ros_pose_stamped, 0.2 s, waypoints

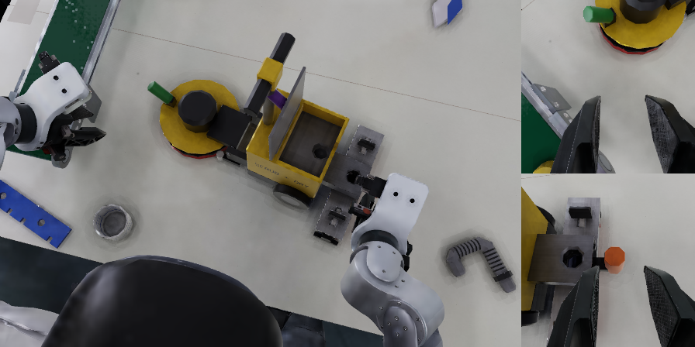R 276 -164 101, 75 -10 -66, -15 -99 -3, 30. L 278 249 130, 43 -37 -82, -66 -75 -1, 32. Camera 83 -36 761, 27 7 -96, 24 -97 0
right_pose: {position: {x: 0.2760, y: -0.1643, z: 0.1014}, orientation: {x: 0.907, y: -0.075, z: 0.414, w: 0.020}}
right_gripper: {position: 0.0304}
left_pose: {position: {x: 0.2783, y: 0.2494, z: 0.1302}, orientation: {x: 0.893, y: -0.338, z: 0.278, w: 0.101}}
left_gripper: {position: 0.0318}

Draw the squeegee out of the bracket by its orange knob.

right_pose: {position: {x: 0.2730, y: -0.1596, z: 0.0935}, orientation: {x: 0.919, y: -0.081, z: 0.385, w: 0.034}}
right_gripper: {position: 0.0297}
left_pose: {position: {x: 0.2763, y: 0.2457, z: 0.1278}, orientation: {x: 0.893, y: -0.338, z: 0.277, w: 0.109}}
left_gripper: {position: 0.0311}
